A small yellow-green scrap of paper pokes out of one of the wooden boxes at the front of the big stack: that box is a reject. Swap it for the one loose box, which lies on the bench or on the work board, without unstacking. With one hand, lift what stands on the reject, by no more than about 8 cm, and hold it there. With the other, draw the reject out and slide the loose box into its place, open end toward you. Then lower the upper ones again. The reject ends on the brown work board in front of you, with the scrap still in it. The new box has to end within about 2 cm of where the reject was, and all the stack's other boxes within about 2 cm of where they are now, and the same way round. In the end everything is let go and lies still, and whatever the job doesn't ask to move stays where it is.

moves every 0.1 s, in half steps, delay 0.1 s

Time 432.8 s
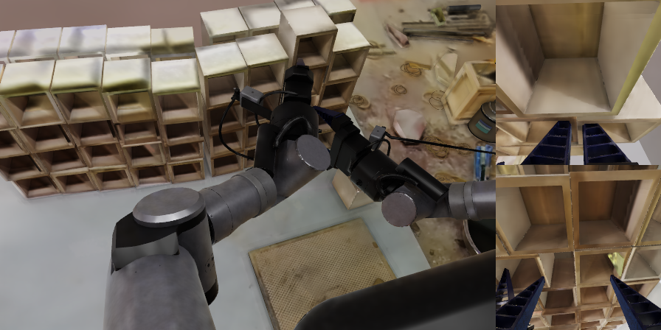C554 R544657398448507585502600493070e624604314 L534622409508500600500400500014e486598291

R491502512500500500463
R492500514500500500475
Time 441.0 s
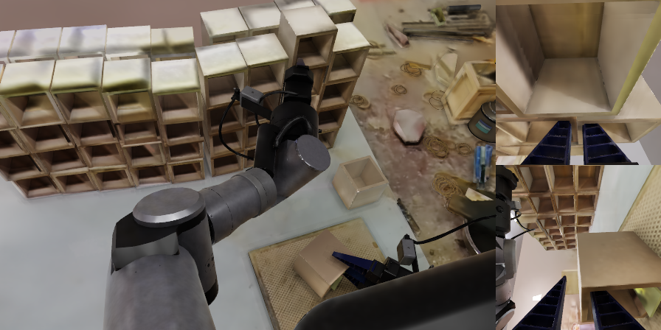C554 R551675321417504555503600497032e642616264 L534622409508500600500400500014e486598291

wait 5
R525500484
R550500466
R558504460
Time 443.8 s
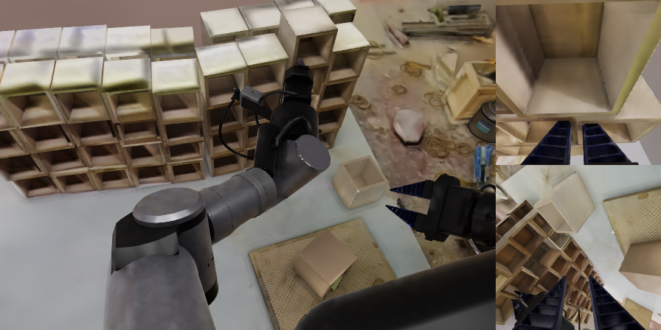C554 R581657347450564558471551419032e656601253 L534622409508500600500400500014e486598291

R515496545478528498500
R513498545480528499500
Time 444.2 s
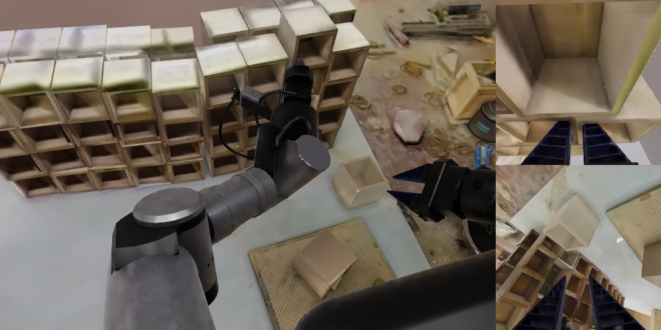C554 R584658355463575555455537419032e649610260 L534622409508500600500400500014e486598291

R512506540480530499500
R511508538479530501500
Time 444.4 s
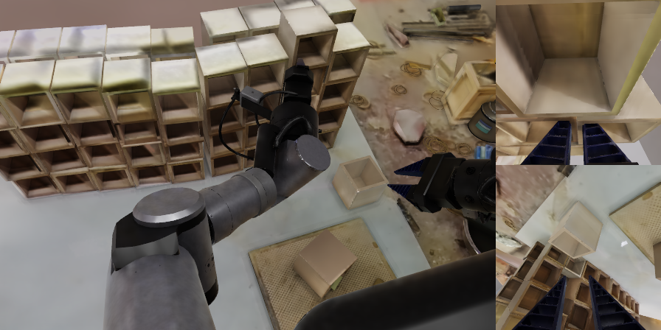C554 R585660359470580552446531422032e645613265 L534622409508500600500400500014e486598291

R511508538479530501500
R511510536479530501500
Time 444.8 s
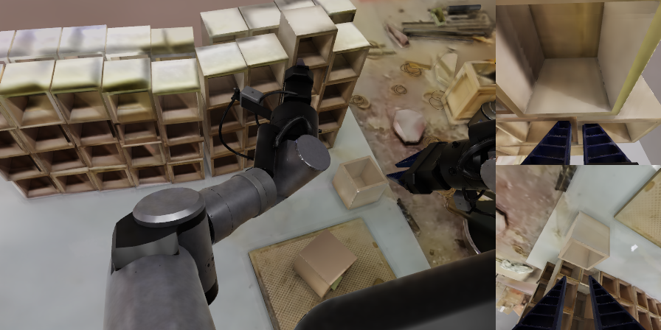C554 R588662365481588544429518432032e638617277 L534622409508500600500400500014e486598291

R507518529481532503500
R505518526481530503500
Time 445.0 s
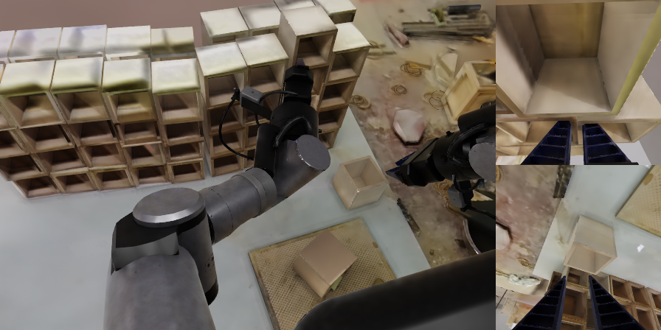C554 R589664369485590540421513440032e634618283 L534622409508500600500400500014e486598291

R502512515489518501500
R501510513491516502500
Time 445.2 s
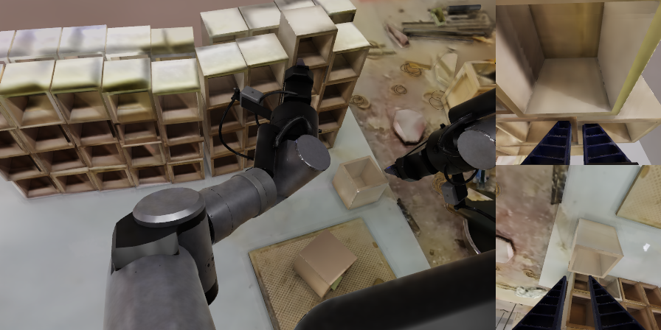C554 R590665371487592537417510446032e631618286 L534622409508500600500400500014e486598291

R502516509487520503500
R499514512487518503500
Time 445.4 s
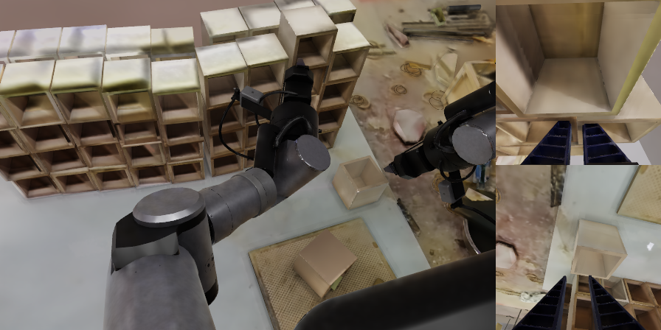C554 R590667371489594533413507451032e629618289 L534622409508500600500400500014e486598291

R500508508493510502500
R501506504495510503500
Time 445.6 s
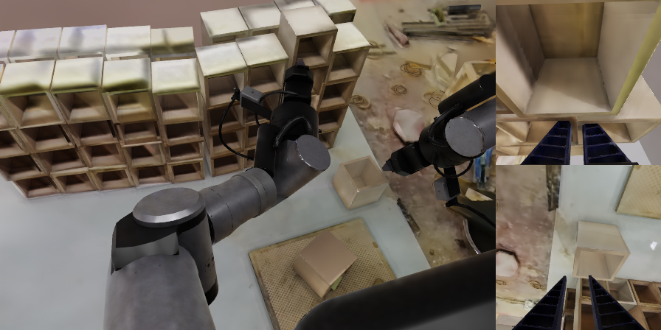C554 R590668372490595531411505454032e627618290 L534622409508500600500400500014e486598291

R501508502493512502500
R499508504491512502500e497494518
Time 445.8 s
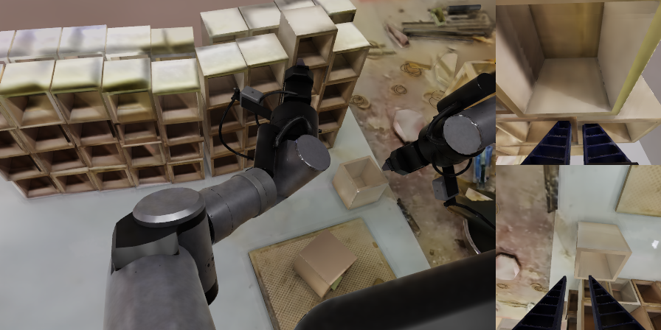C554 R590669372491595529409504458032e627618292 L534622409508500600500400500014e486598291

R499508504493512502500e501492519
R499510504494510500500
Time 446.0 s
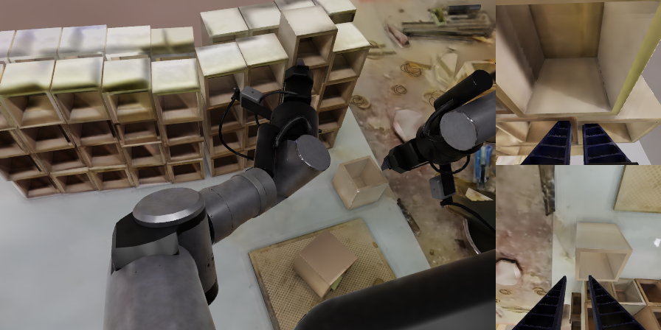C554 R590670373491596527407502463032e626618293 L534622409508500600500400500014e486598291

R498510501493508502500
R498504501
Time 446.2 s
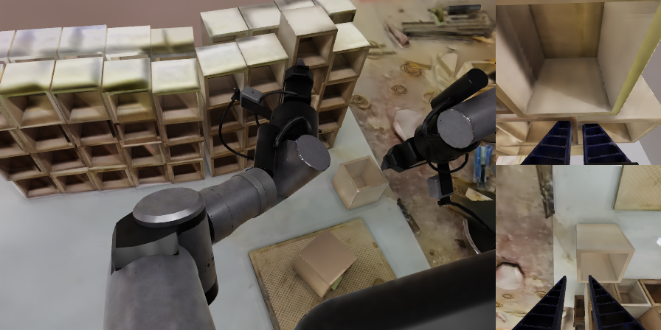C554 R590671373492596525406501465032e626617294 L534622409508500600500400500014e486598291

hold
hold
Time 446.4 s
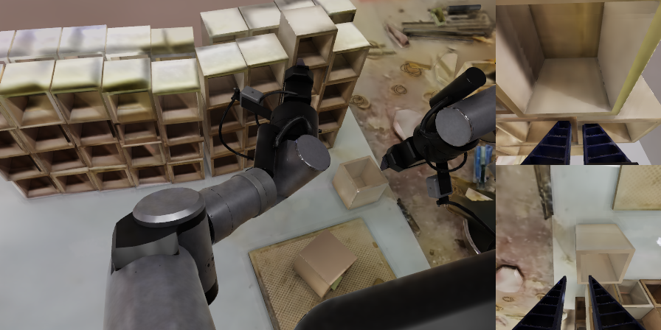C554 R590671373492597525406501466032e626617295 L534622409508500600500400500014e486598291

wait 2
R495520505500504500500
R491542510
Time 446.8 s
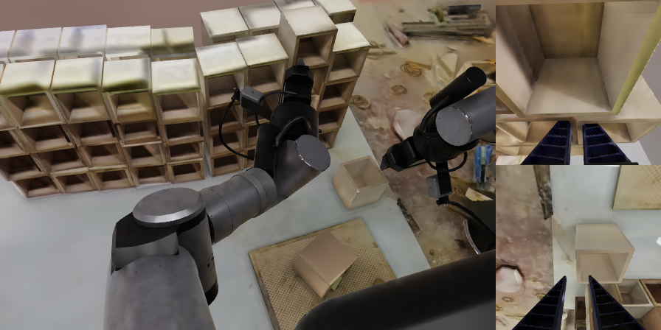C554 R590672374492596525406500467032e625618295 L534622409508500600500400500014e486598291

R489562511
R492568514
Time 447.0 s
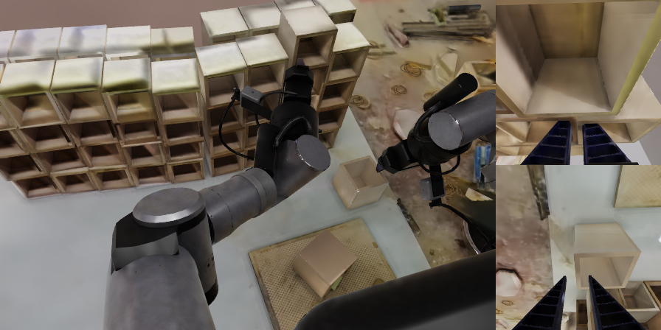C554 R589678376492596525405500468032e623618295 L534622409508500600500400500014e486598291

R496554509
R497532503
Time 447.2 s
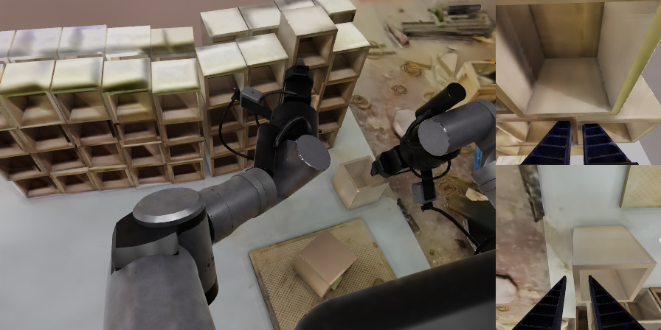C554 R588684377492597525405500468032e622618295 L534622409508500600500400500014e486598291

R499520504
R498512501500500500468
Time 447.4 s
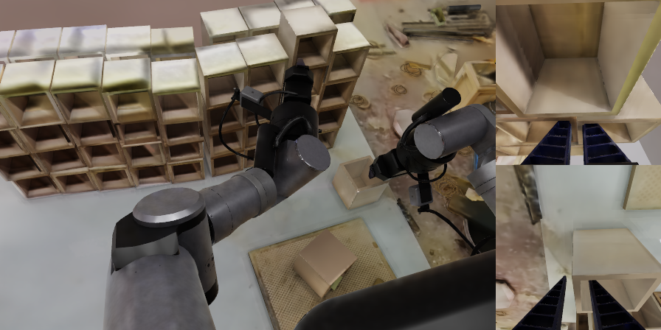C554 R588686377492597525405500468032e621619295 L534622409508500600500400500014e486598291

R498504499500502500468
R498500501500500500482
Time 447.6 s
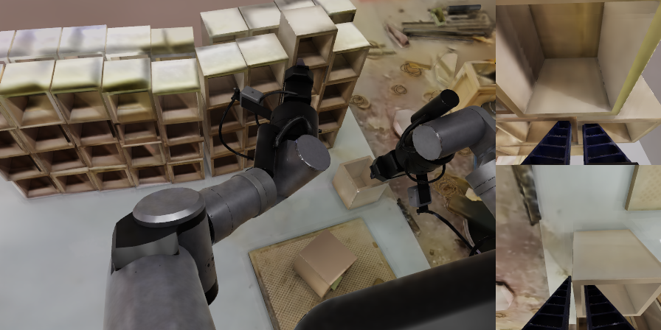C554 R588686377492597525405500469007e621619295 L534622409508500600500400500014e486598291

R500500500500500500494
R500500500500500500494
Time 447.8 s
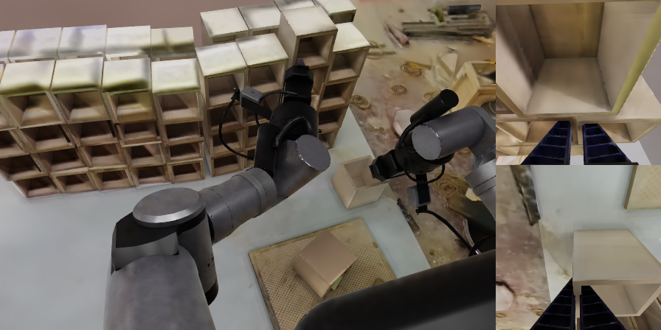C554 R588686377492597525405500469007e621619295 L534622409508500600500400500014e486598291

R500500500500500500494
R500494500
R500488500
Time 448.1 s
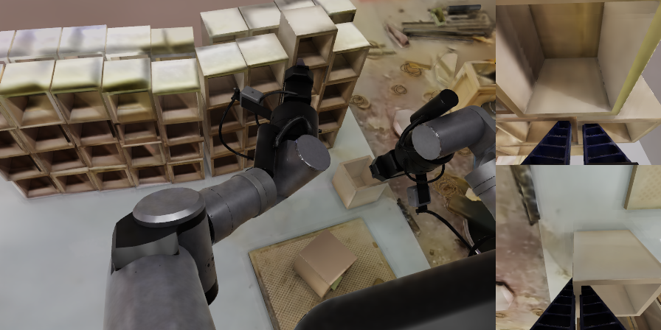C554 R588686377492597524405500469007e621619295 L534622409508500600500400500014e486598291

R499450502
R501418502
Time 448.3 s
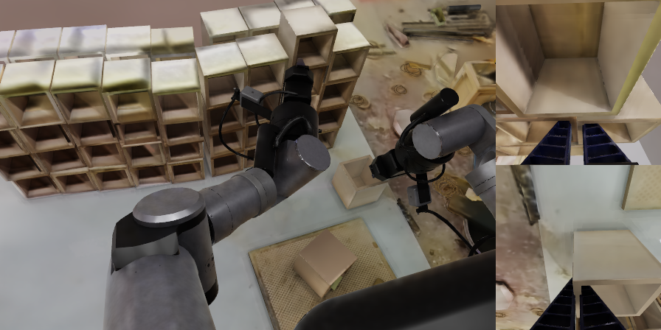C554 R588683376492597523405500469007e621618296 L534622409508500600500400500014e486598291

R499438510
R498478506
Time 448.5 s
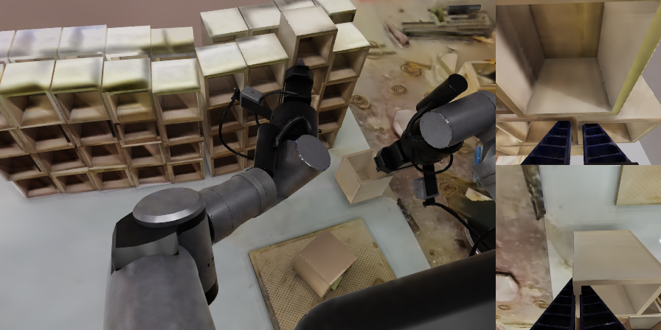C554 R588675377492597525405500468007e622617297 L534622409508500600500400500014e486598291

hold
hold
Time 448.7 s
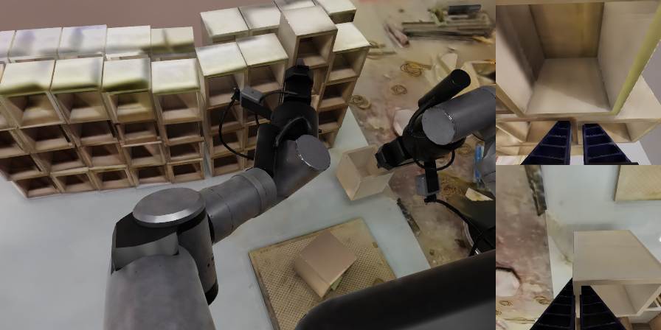C554 R588675377492597524405500468007e622617297 L534622409508500600500400500014e486598291

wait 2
R495484503509488496494
R490470506519476492494
R482468506525470492494
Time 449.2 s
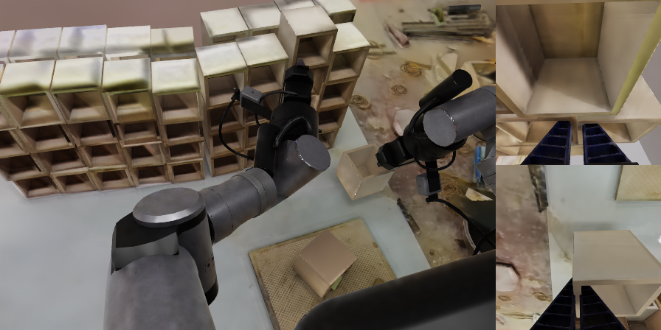C554 R587672378492595530408504461007e624617296 L534622409508500600500400500014e486598291

R476472504525470492494
R471476501523472492494
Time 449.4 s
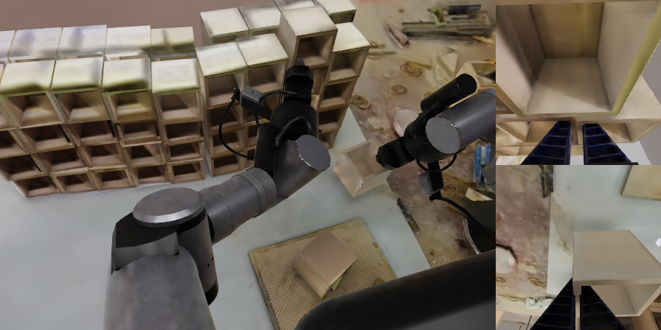C554 R585669378491592537413511452007e626618293 L534622409508500600500400500014e486598291

R468478502523472492494
R467482501525470492494
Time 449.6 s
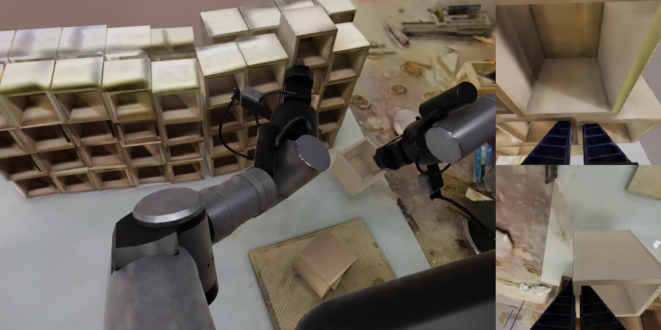C554 R581667379489589544419518445007e628618291 L534622409508500600500400500014e486598291

R467484501524472494494
R467486500522472494494
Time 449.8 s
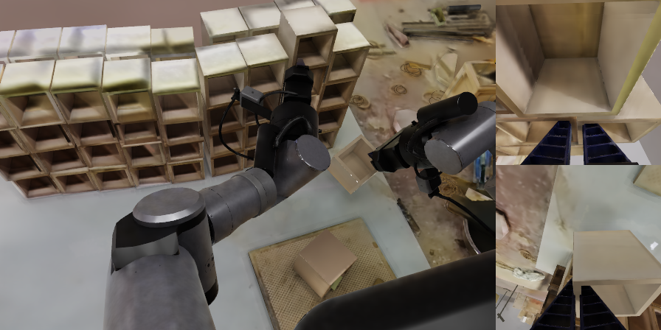C554 R578665379486585551425525439007e629618289 L534622409508500600500400500014e486598291

R467484500524472494494
R467486500524472494494
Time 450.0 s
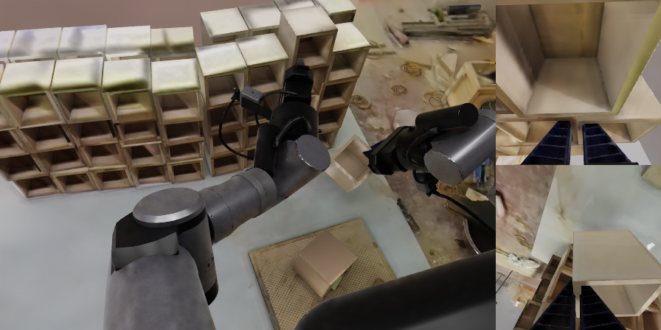C554 R575663379483580557432532434007e631618287 L534622409508500600500400500014e486598291

R468488498524472494494
R469488500526474495494
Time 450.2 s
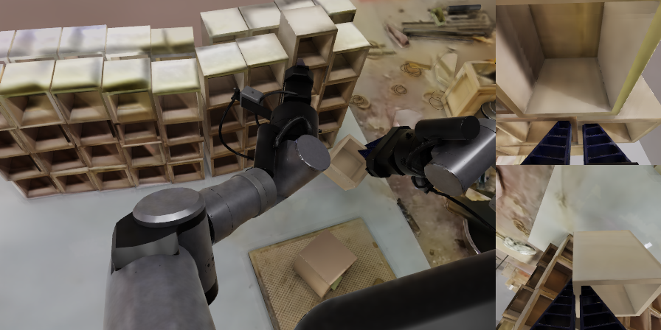C554 R571662380478575562440540431007e633618285 L534622409508500600500400500014e486598291

R469490500526474495494
R468492498524474494494
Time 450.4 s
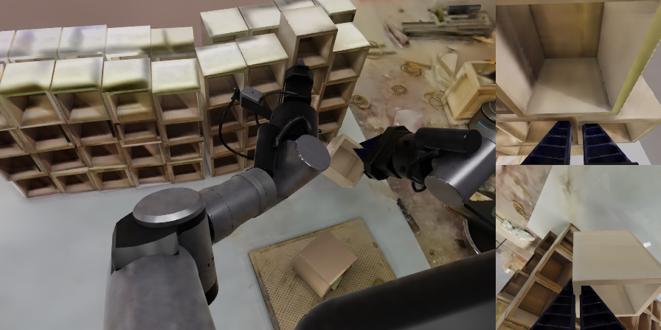C554 R568660380474569567447548430007e635617283 L534622409508500600500400500014e486598291

R469492498526474495494
R471494499526474495494
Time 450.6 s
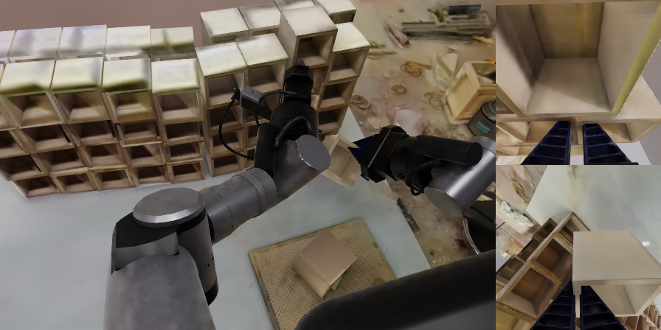C554 R564659380468563571455556430007e637617282 L534622409508500600500400500014e486598291

R473498499527476493494
R473496501529478493494
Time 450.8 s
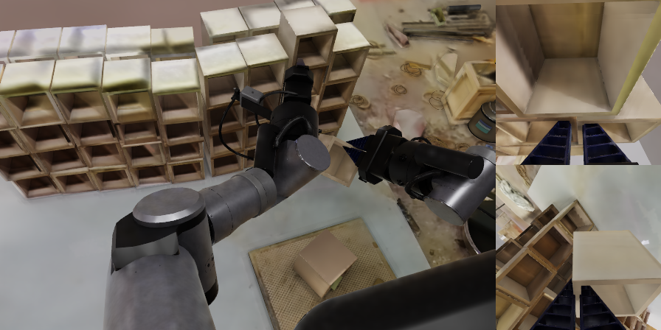C554 R562658380463556574462564433007e638617280 L534622409508500600500400500014e486598291

R473498499526478495494
R475498500526478495494
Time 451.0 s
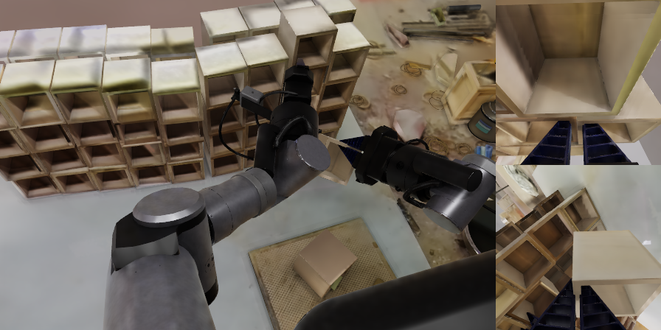C554 R558657380458549576469571437007e638616280 L534622409508500600500400500014e486598291

R477498500529478493494
R477500500529478493494
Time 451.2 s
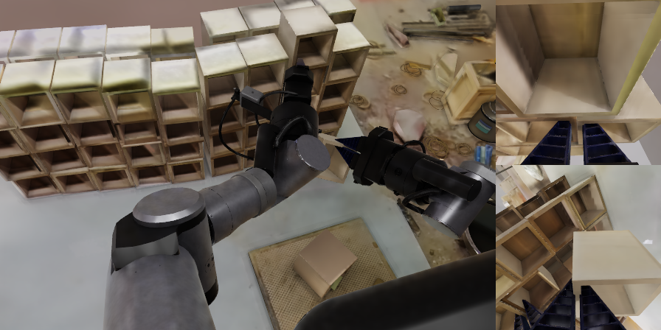C554 R556656381453542578475578443007e638616279 L534622409508500600500400500014e486598291

R479502501529480491494
R481500503531480492494
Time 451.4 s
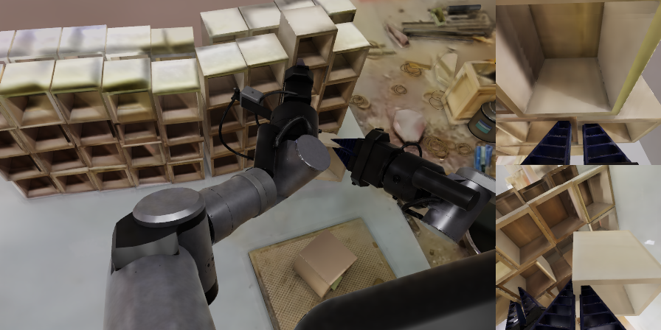C554 R554656381448535578482585450007e638617279 L534622409508500600500400500014e486598291

R478498505531482494494
R482500506529482491494
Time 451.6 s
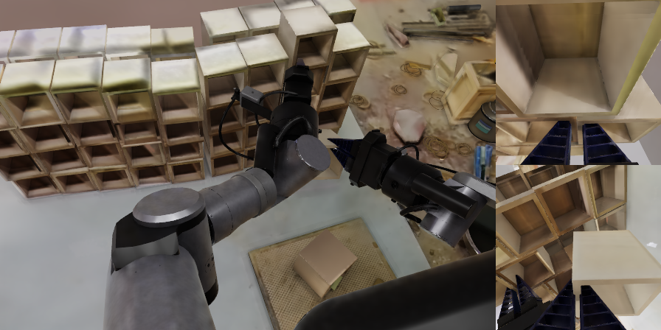C554 R552655381443527578488591460007e637617279 L534622409508500600500400500014e486598291

R484500506529484493494
R492500506518490494494
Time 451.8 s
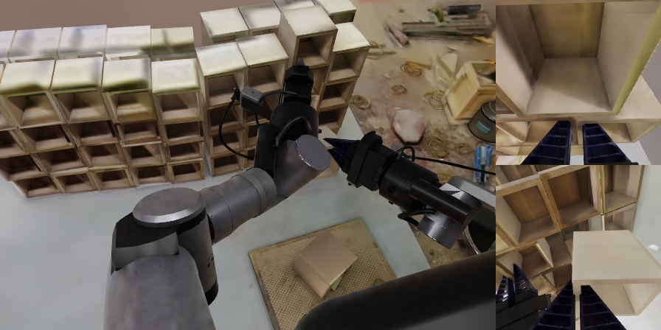C554 R550655382439520576493595469007e635618280 L534622409508500600500400500014e486598291

R493502504516494496494
R490496506520490493494
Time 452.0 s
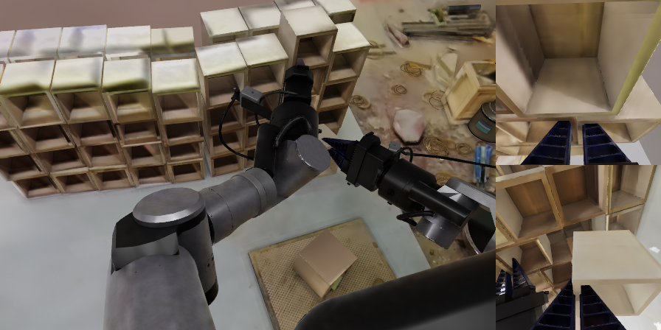C554 R549655382437517576495596474007e633619280 L534622409508500600500400500014e486598291

R492500506520490493494
R494498509523490492494
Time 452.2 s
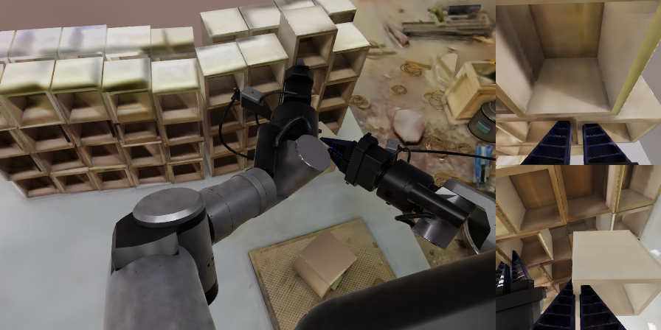C554 R548655382434513574499598481007e632620281 L534622409508500600500400500014e486598291

R492502508525488492494
R494500507518490494494
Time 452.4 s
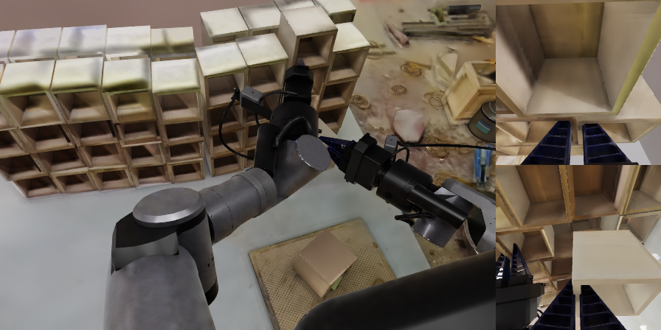C554 R547655383431508572502600491007e630620282 L534622409508500600500400500014e486598291

R500502506507496498494
hold
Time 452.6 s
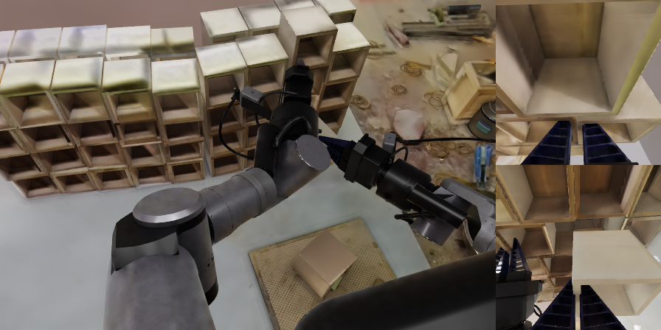C554 R547655383430507571503600493007e629620283 L534622409508500600500400500014e486598291

hold
hold
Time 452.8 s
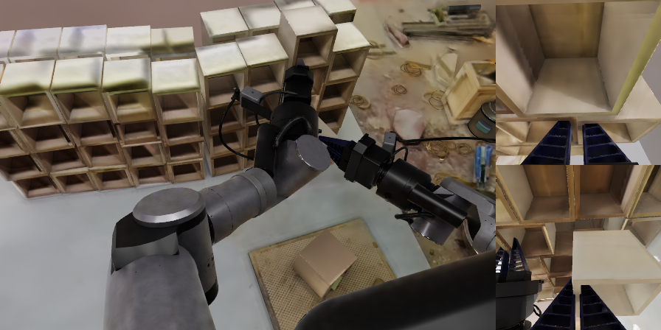C554 R547655383430507571503600493007e629620283 L534622409508500600500400500014e486598291

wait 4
R492498523
R484500545500502500494
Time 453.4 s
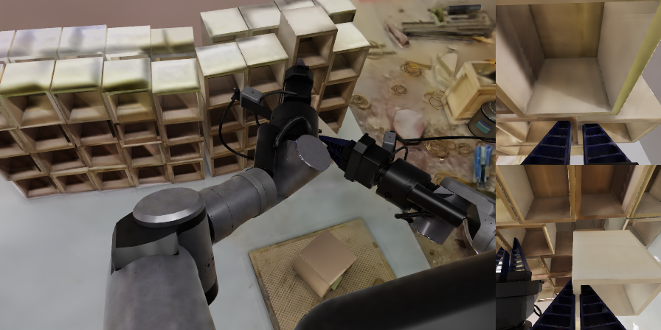C554 R547655385430507571503600494007e628620285 L534622409508500600500400500014e486598291

R487498534
R494500513
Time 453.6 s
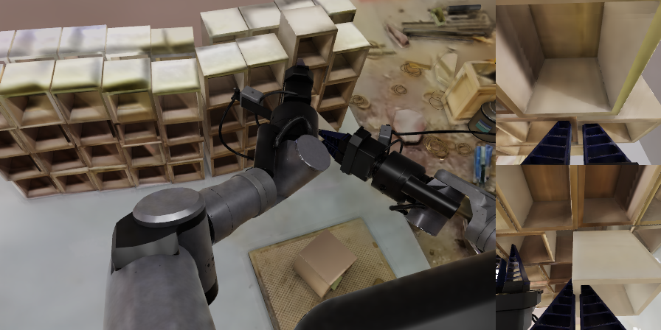C554 R545655389431506572503600494007e626620288 L534622409508500600500400500014e486598291

R505502505
R507500506
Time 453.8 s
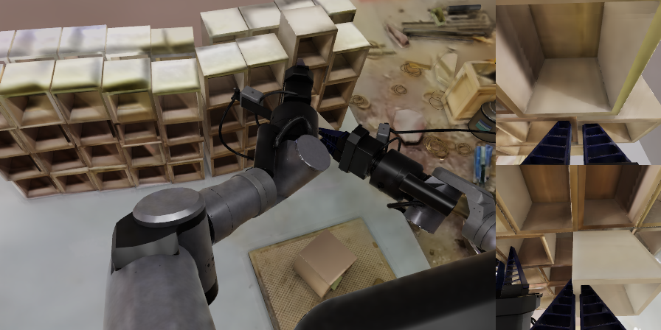C554 R545655390431507572503600494007e625620289 L534622409508500600500400500014e486598291

R503502505500506500494
R498500506500510500494
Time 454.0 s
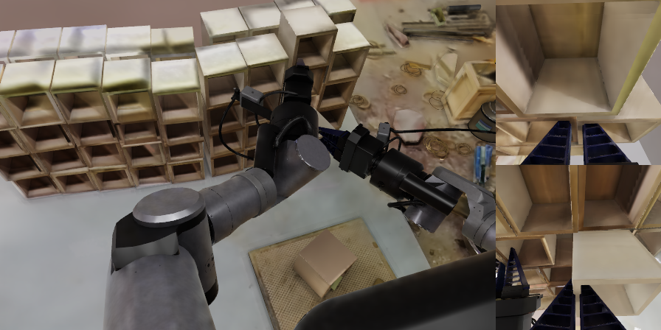C554 R546655391432507573504600494007e625620288 L534622409508500600500400500014e486598291

R489500503500518500494
R490500508500524500494
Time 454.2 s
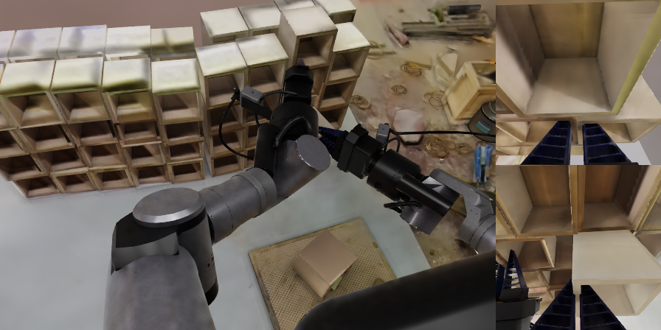C554 R545655391437507577504600494007e621622285 L534622409508500600500400500014e486598291

R488498507499524502494
R491498510499524502494
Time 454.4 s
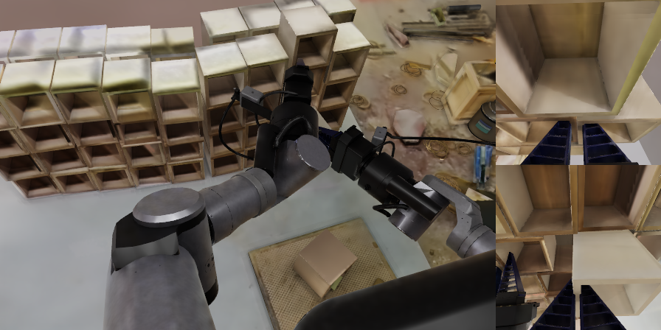C554 R543655392443507582503600494007e616625281 L534622409508500600500400500014e486598291

R488500524499514502494
R484500537
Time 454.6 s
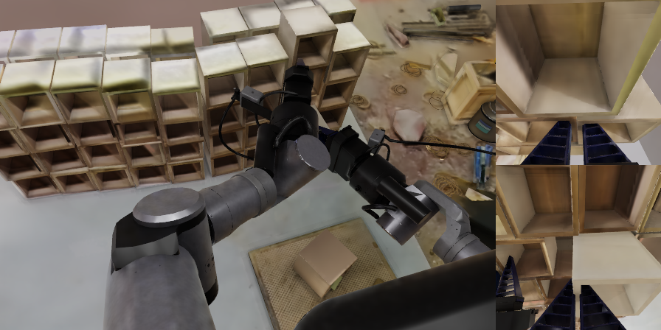C554 R541655393448506585502600493007e611625281 L534622409508500600500400500014e486598291

R486498554
R481500555
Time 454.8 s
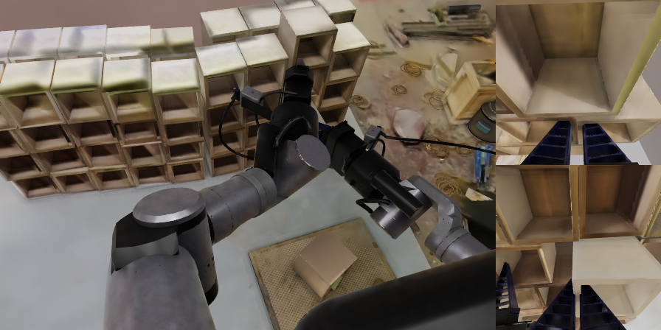C554 R540655399448506585502600494007e608625285 L534622409508500600500400500014e486598291

R483500557
R483502557
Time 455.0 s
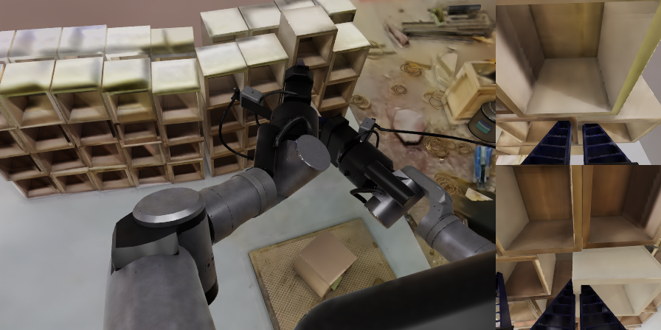C554 R538655405448506585502600494007e604623291 L534622409508500600500400500014e486598291

R487502540
R494506523502500501494
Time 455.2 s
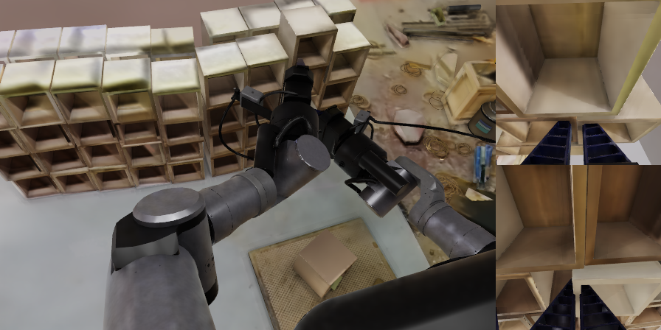C554 R537655409448506585502600494007e602621296 L534622409508500600500400500014e486598291

R499510510504500501494
R501510504504502501494
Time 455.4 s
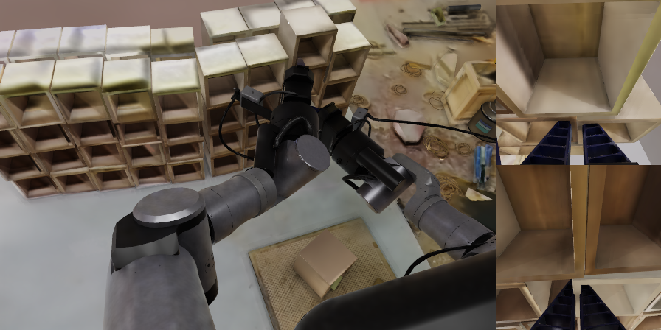C554 R536656411448504585502600496007e599620298 L534622409508500600500400500014e486598291

R502508501502502501527
R500504500499500502527e506496510
